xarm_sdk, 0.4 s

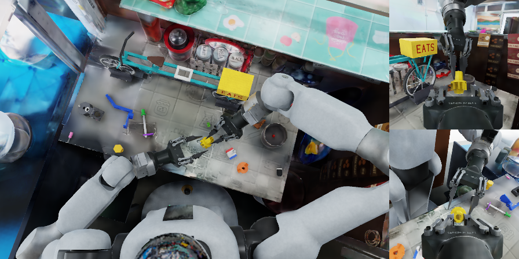R 298 -104 182, -31 65 -70, 80 57 18, 20. L 288 -79 167, 29 -93 -24, -95 -31 6, 51. Camera 160 -41 1182, 17 -1 -98, -6 -100 0
right.set_servo_cartesian([297.7, -104.1, 182.2, 165.8, -44.0, 135.5])
right.set_gripper_position(165)
left.set_servo_cartesian([288.4, -79.3, 166.5, 166.5, -75.4, -58.8])
left.set_gripper_position(427)

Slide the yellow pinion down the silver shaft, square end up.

right.set_servo_cartesian([297.7, -104.1, 182.1, 165.8, -44.1, 135.6])
right.set_gripper_position(56)
left.set_servo_cartesian([291.9, -88.2, 163.8, 166.0, -75.5, -58.2])
left.set_gripper_position(188)
